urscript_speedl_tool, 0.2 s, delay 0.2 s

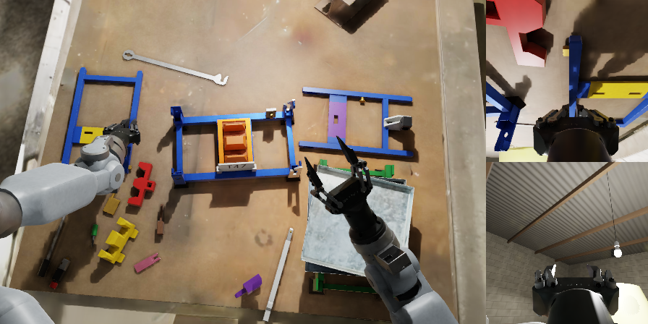R 142 766 282, -50 -56 66, 83 -10 54, 66. L -297 1135 503, 4 71 71, -100 0 6, 14. Camera 1149, 0 95 32, 100 0 0

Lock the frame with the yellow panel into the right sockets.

speedl(in_tool([0.003, -0.007, -0.014, 0.05, -0.02, -0.14]), a=5) # right
rq_move(181) # right
speedl(in_tool([-0.021, -0.002, -0.024, 0.00, 0.00, 0.00]), a=5) # left
rq_move(255) # left
